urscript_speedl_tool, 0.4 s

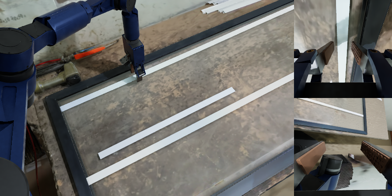R 756 429 176, -3 83 56, 85 -28 46, 75. L -68 728 582, -1 100 0, -49 0 87, 42. Camera 754, -3 84 54, 100 4 0

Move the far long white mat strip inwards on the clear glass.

speedl(in_tool([0.000, 0.000, 0.000, 0.00, 0.00, 0.00]), a=5) # right
rq_move(1) # right
speedl(in_tool([0.001, 0.001, 0.001, 0.00, -0.02, -0.01]), a=5) # left
rq_move(155) # left
